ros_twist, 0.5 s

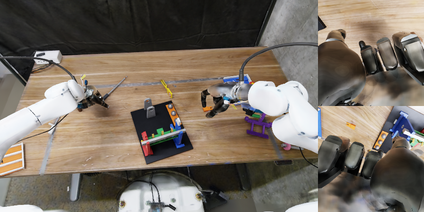R 410 -175 256, -12 24 -96, -99 2 12, 35, tips -20 -143 240, -18 -187 241, 3 -143 142, 23 -147 143, 40 -148 124. L 584 237 82, -22 -39 -89, 75 52 -41, 36, tips -45 144 233, -44 189 232, -19 151 138, 1 153 133, 18 163 120. Camera 34 36 875, 55 -5 -83, -10 -100 0

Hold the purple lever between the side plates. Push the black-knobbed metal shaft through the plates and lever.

right_twist: {linear: {x: 0.026, y: -0.115, z: 0.000}, angular: {x: 0.05, y: 0.11, z: -0.12}}
right_gripper: {position: 0.037}
right_thumb: {thumb_x: 0.000, thumb_y: 0.000, thumb_z: 0.000}
right_index: {index_x: 0.000, index_y: 0.000, index_z: 0.000}
right_middle: {middle_x: 0.000, middle_y: 0.000, middle_z: 0.000}
right_ring: {ring_x: 0.000, ring_y: 0.000, ring_z: 0.000}
right_little: {little_x: 0.000, little_y: 0.000, little_z: 0.000}
left_twist: {linear: {x: 0.059, y: 0.032, z: -0.006}, angular: {x: 0.19, y: -0.24, z: 0.21}}
left_gripper: {position: 0.037}
left_thumb: {thumb_x: 0.000, thumb_y: 0.000, thumb_z: 0.000}
left_index: {index_x: 0.000, index_y: 0.000, index_z: 0.000}
left_middle: {middle_x: 0.000, middle_y: 0.000, middle_z: 0.000}
left_ring: {ring_x: 0.000, ring_y: 0.000, ring_z: 0.000}
left_little: {little_x: 0.000, little_y: 0.000, little_z: 0.000}
